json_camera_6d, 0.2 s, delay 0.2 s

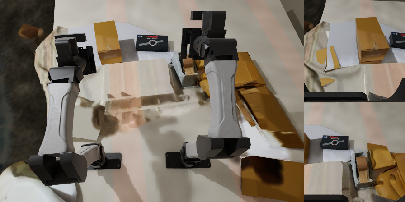R 159 -178 706, -4 -38 92, 100 -1 4, 73. L -270 -137 755, -14 -44 89, 99 -10 10, 55. Camera 866, 2 -46 -89
{"right": {"position": [0.159, -0.178, 0.706], "rotation": [0.001, -0.924, -0.381, 0.999, -0.014, 0.038], "gripper": 0.073}, "left": {"position": [-0.270, -0.137, 0.755], "rotation": [-0.047, -0.891, -0.452, 0.990, -0.104, 0.100], "gripper": 0.055}}

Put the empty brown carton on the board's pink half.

{"right": {"position": [0.159, -0.178, 0.706], "rotation": [0.001, -0.924, -0.381, 0.999, -0.014, 0.038], "gripper": 0.073}, "left": {"position": [-0.314, -0.115, 0.803], "rotation": [-0.092, -0.813, -0.575, 0.958, -0.231, 0.172], "gripper": 0.049}}
